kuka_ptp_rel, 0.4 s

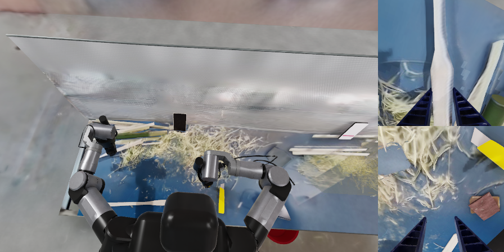R joints -82 -55 66 -123 -87 87 57, 276 -92 102, 1 0 -100, -87 -49 -1, 42. L joints -55 61 -35 -56 66 91 -28, 433 450 33, -6 13 -99, 91 43 0, 30. Camera 75 -14 1197, 43 1 -90, 6 -100 2

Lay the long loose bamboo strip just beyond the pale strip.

R: GRIP(43.2)
L: PTP_REL {A1 0.29, A2 2.18, A3 0.89, A4 -4.03, A5 1.07, A6 2.36, A7 -1.76}
L: GRIP(11.5)
